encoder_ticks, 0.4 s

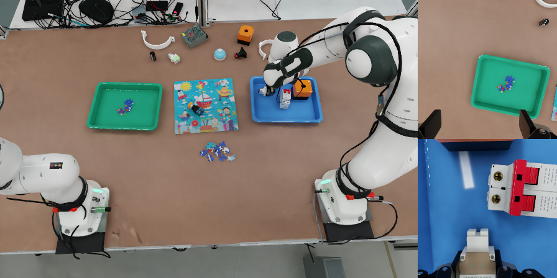R joints 24 26 0 -128 -1 154 119, 491 -299 20, -1 0 -100, -100 7 1, 39. L joints 3 -3 -9 -91 2 87 -12, 530 491 506, 0 4 -100, 10 -99 -4, 90. Camera -233 9 1076, 41 0 -91, -4 -100 -1
2324,2340,2044,586,2036,3804,3407,39,2079,2009,1951,1018,2076,3040,1917,90

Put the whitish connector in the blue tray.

2324,2340,2044,586,2037,3803,3407,55,2079,2009,1951,1018,2076,3040,1917,90
